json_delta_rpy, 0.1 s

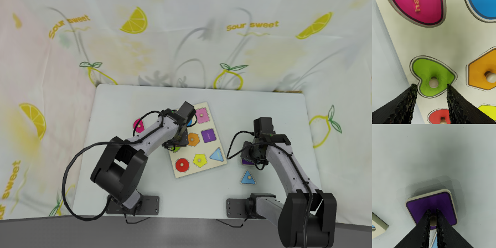R 197 -226 33, 5 0 -100, -29 -96 -1, 9. L 243 79 32, -1 0 -100, 12 -99 0, 41. Camera -5 42 910, 36 -1 -93, 3 -100 2

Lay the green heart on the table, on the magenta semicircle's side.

{"right": {"position": {"x": -0.5, "y": -0.3, "z": -2.5}, "rotation": {"roll": 0.0, "pitch": 0.1, "yaw": 0.0}, "grip": 0.00}, "left": {"position": {"x": -0.1, "y": 0.0, "z": -3.9}, "grip": 0.44}}
